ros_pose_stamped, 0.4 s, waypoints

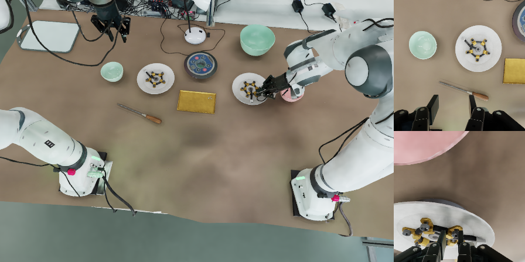R 452 -290 56, 2 62 -78, -100 -4 -6, 22. L 422 352 384, 0 0 -100, 2 -100 0, 46. Camera -230 -12 1044, 40 3 -92, 9 -100 1
right_pose: {position: {x: 0.4520, y: -0.2903, z: 0.0555}, orientation: {x: -0.687, y: 0.648, z: 0.218, w: 0.246}}
right_gripper: {position: 0.0218}
left_pose: {position: {x: 0.4222, y: 0.3522, z: 0.3841}, orientation: {x: -1.000, y: -0.012, z: -0.002, w: 0.001}}
left_gripper: {position: 0.0461}

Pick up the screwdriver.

right_pose: {position: {x: 0.4478, y: -0.2924, z: 0.0769}, orientation: {x: -0.687, y: 0.650, z: 0.219, w: 0.242}}
right_gripper: {position: 0.0215}
left_pose: {position: {x: 0.4218, y: 0.3528, z: 0.3841}, orientation: {x: -1.000, y: -0.008, z: 0.000, w: 0.002}}
left_gripper: {position: 0.0454}
